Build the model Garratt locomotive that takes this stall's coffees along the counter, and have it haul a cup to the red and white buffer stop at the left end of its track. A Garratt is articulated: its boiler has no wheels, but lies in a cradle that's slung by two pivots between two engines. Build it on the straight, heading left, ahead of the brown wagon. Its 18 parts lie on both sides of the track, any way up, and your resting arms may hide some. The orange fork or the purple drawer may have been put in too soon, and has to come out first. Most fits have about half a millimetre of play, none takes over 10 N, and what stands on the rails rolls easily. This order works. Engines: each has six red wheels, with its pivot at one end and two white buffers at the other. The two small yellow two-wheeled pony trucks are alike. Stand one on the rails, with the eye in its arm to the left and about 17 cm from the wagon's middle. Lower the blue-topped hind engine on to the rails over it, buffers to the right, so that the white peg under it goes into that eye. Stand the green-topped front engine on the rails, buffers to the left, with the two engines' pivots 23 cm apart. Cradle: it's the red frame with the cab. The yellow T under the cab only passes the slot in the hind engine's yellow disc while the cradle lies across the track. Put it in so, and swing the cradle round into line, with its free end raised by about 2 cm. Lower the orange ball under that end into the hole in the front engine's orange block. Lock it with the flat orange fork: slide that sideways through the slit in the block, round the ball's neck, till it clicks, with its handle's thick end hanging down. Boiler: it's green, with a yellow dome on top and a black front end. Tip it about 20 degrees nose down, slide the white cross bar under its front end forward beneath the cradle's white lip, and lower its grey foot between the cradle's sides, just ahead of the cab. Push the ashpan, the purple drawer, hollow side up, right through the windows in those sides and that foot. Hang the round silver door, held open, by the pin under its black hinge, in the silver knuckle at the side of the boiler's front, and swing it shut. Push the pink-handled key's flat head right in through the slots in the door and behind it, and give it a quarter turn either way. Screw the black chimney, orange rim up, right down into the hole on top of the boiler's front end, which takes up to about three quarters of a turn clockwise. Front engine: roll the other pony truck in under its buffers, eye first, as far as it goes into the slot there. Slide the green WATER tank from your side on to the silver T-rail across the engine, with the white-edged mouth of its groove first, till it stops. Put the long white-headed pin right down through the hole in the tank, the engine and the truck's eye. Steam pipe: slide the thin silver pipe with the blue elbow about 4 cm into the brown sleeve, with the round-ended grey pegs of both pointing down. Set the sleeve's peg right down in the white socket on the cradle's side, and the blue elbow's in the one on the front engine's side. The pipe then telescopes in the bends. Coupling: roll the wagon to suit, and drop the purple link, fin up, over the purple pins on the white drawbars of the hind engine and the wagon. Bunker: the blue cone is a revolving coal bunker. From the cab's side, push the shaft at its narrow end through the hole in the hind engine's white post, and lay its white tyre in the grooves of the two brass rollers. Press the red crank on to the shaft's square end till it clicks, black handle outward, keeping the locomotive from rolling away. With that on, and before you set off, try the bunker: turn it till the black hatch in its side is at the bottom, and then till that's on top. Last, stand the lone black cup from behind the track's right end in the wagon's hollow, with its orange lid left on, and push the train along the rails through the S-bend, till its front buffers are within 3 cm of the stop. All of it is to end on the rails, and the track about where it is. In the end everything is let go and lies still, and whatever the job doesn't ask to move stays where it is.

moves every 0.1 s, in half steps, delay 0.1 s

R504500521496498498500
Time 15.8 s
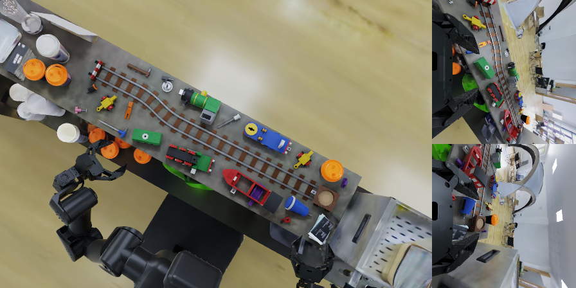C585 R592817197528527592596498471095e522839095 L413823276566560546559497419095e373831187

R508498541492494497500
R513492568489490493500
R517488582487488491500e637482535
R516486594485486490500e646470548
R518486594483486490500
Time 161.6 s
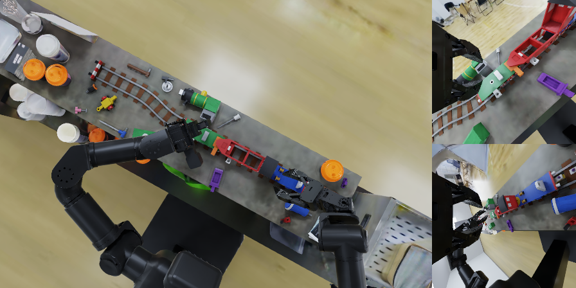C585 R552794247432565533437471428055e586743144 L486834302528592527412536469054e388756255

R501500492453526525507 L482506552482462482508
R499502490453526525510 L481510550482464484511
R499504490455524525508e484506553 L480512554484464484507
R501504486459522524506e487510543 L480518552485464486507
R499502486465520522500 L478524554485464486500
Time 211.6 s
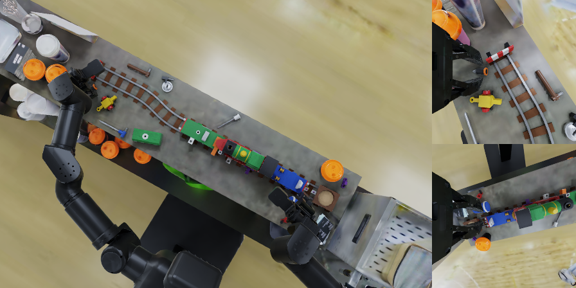C585 R574814228514596522567474569028e588749146 L367854344498599515554514417039e381772253

L498506500
L500506500498502500500
L500504500
L498504498
L498506498
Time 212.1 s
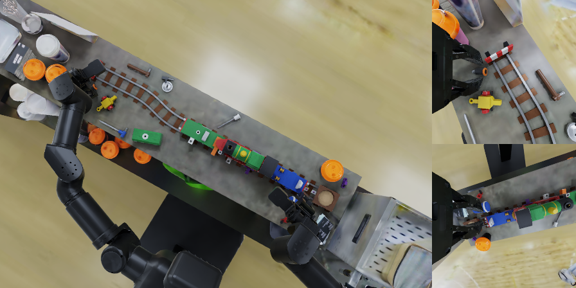C585 R574814228514596522567474569028e588749146 L367855345497599514553513416039e382773254

L500506498
L498506500
L500506500
L500506500
L500506500
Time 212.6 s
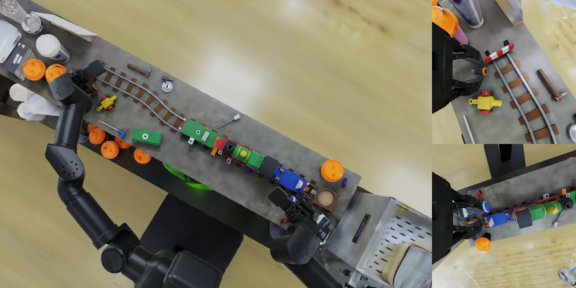C585 R574814228514596522567474569028e588749146 L367857344498599514553513416039e383773254

L500502500500500500461
L498500500500500500461
L498500500500500500470
L498502500500500502480
L498502500500500502480
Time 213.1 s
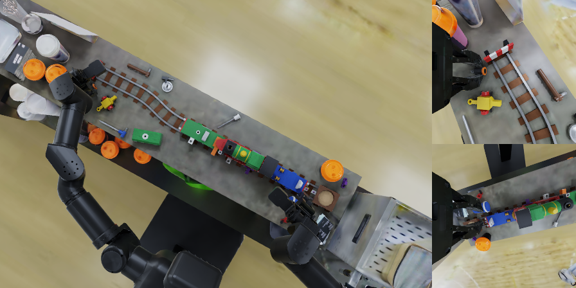C585 R574814228514596522567474569028e588749146 L367857345498599514553513416021e383773254

L498502498500500500480
hold
hold
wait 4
L500482498502500498490
L500462498502498496490
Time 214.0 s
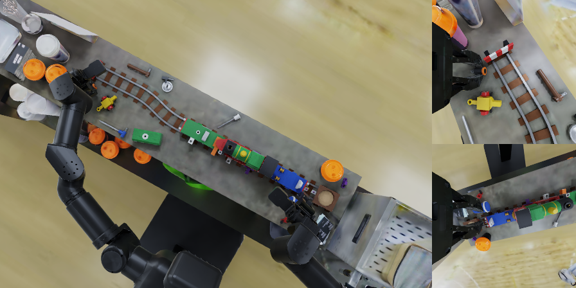C585 R574814228514596522567474569028e588749146 L367856344498599515552514416021e382773253

L502442502505498494490
L504434504507498493490
L504430504509498491490
L504428504509498491490
L506412505509498489490
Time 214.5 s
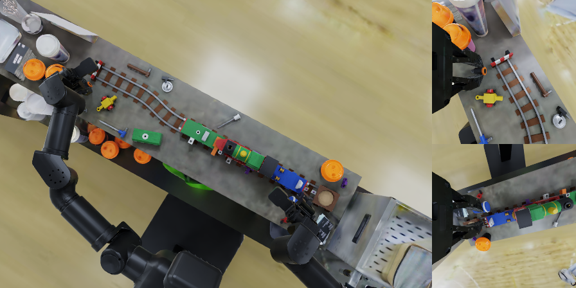C585 R574814228514596522567474569028e588749146 L367843344502598518554514417021e376769249

L505398507509498489490
L520384502516496486490
L535376496518496482490
L571402477521496476490
L598428466525496474490
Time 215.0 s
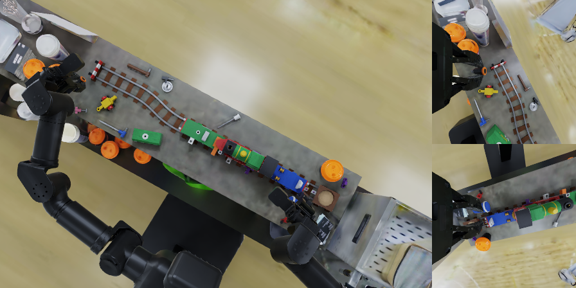C585 R574814228514596522567474569028e588749146 L371819342512595528559516421021e369768243

L618462454523498474490
L624480449523498476490
L625490445522498478490
L623490445522498478490
L622488447520498478490
